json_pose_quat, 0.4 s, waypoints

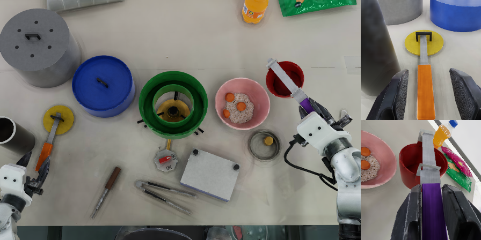R 376 -255 174, 85 38 -37, 53 -58 61, 20. L 230 329 52, 92 -14 -36, -16 -99 -2, 39. Camera 93 -16 923, 29 3 -96, 10 -99 0
{"right": {"position": [0.376, -0.255, 0.174], "rotation": [0.082, 0.695, 0.448, 0.556], "gripper": 0.020}, "left": {"position": [0.230, 0.329, 0.052], "rotation": [0.038, 0.823, -0.070, 0.562], "gripper": 0.039}}

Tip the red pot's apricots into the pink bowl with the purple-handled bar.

{"right": {"position": [0.378, -0.269, 0.167], "rotation": [-0.016, 0.751, 0.329, 0.573], "gripper": 0.000}, "left": {"position": [0.230, 0.329, 0.053], "rotation": [0.038, 0.824, -0.068, 0.561], "gripper": 0.040}}
